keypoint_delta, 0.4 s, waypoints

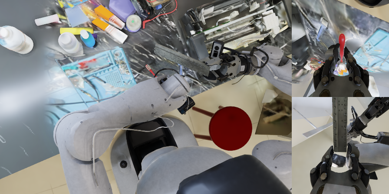R 285 757 91, -98 -13 -14, 2 63 -77, 43. L 175 952 41, 9 99 10, -76 14 -64, 13. Camera 1039, 10 99 0, 99 -10 0

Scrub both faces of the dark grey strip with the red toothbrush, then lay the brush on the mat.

R487490510505550424509504499 L460474494534497496515499477
